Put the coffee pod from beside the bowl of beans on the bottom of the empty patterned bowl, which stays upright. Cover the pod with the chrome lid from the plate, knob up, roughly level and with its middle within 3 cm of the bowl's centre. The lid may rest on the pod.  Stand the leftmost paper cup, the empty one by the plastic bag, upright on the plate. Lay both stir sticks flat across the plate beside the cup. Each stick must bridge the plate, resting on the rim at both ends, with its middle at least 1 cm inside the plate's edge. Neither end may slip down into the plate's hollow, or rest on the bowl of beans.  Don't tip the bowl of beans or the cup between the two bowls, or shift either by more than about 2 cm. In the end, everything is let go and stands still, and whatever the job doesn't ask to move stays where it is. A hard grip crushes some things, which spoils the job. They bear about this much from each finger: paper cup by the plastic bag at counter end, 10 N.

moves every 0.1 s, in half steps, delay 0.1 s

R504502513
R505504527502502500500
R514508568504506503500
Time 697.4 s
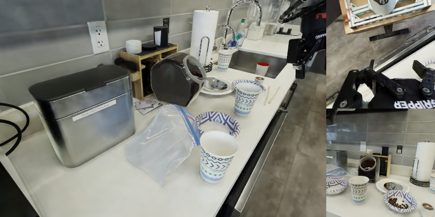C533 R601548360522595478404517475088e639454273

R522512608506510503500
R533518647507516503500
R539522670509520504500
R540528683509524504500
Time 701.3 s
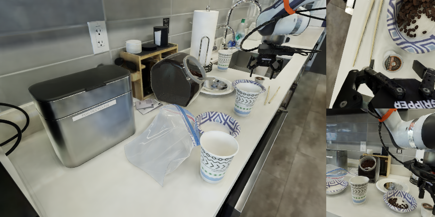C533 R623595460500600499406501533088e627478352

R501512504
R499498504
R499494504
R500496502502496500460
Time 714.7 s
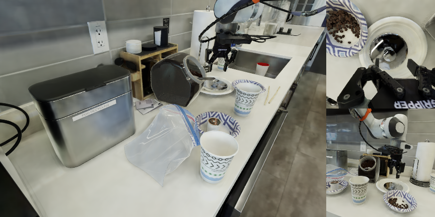C533 R566581456498600500400498491069e612480350

R500510502499496496500
R500506500
hold
R501496496
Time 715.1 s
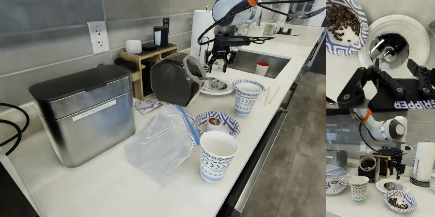C533 R565583456500600500401500489069e611481351

R503496496
R502496498
hold
hold
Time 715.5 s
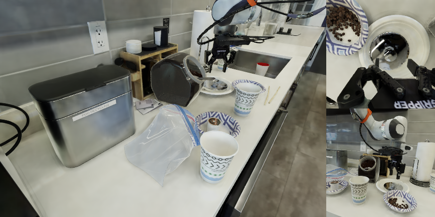C533 R565582456500600500401500489069e611482351

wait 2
R498512498
R498526498
R496550499
R496572501
R495570503
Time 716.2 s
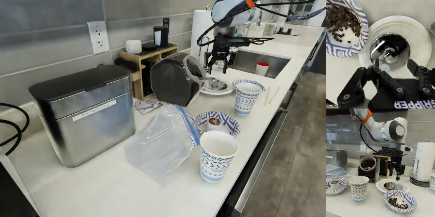C533 R566586456501600498401501489069e610483352

R495562507
R495538507
R495520507506500501500
R495506507506500501500
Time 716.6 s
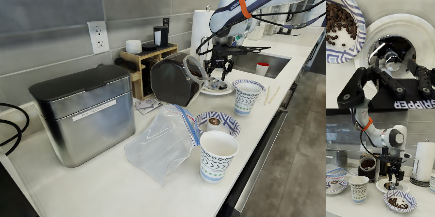C533 R566594455501600497401501489069e610486354

R495502507506500503500
R495502507506500503460
R495502507506500503460
R497504504506500503460
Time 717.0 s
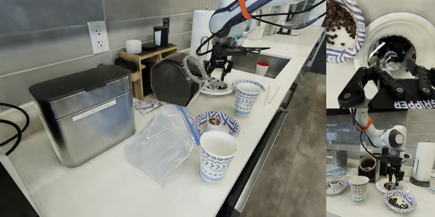C533 R565593456501600498401501489056e610486354

R498504500504500501460
R501504496502500500460
R501502494500500500462
R501502494500500500462
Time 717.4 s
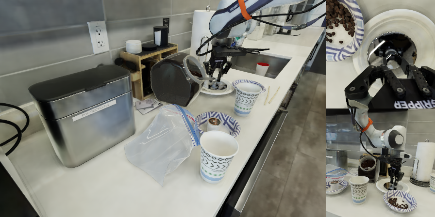C533 R565594457500600500401500489038e610486354

R501502494500500500462
R501502494
R501502494
R501502494
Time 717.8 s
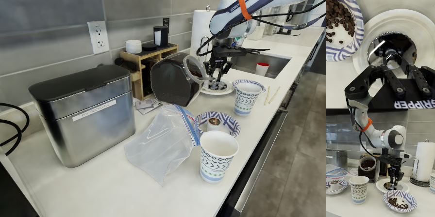C533 R565594457500600500401500489038e610486354

R501502494
R501486496
R501470496
R500438498
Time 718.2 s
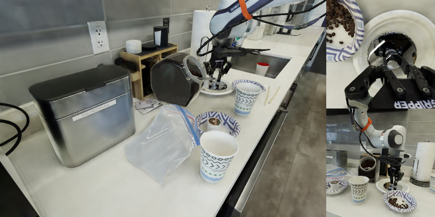C533 R565594456500600500401500489038e610485353

R500406498
R500400498
R500408498
R500436500
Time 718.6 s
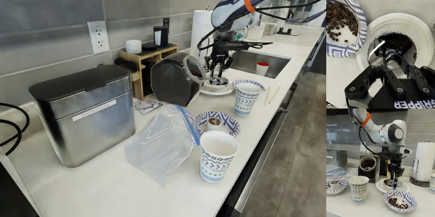C533 R565584456500600501401500489038e611482351

R498460500
R498478502
R498482502
R497482504
